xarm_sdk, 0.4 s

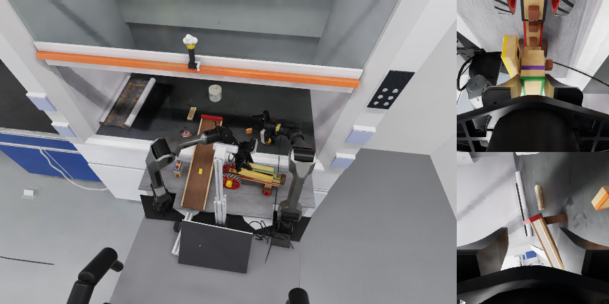R 435 -87 134, 39 88 -25, -19 -19 -96, 54. L 175 -96 120, -8 -59 -81, 100 -5 -6, 31. Camera -461 -101 1108, 57 10 -82, 17 -98 1
right.set_servo_cartesian([434.6, -86.6, 133.9, -104.7, 5.5, -25.4])
right.set_gripper_position(531)
left.set_servo_cartesian([175.0, -96.4, 119.9, -175.8, 36.2, 89.4])
left.set_gripper_position(309)

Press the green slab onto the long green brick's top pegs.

right.set_servo_cartesian([434.6, -86.6, 134.2, -104.7, 5.4, -25.4])
right.set_gripper_position(535)
left.set_servo_cartesian([174.8, -96.0, 122.4, -176.4, 36.4, 89.1])
left.set_gripper_position(155)
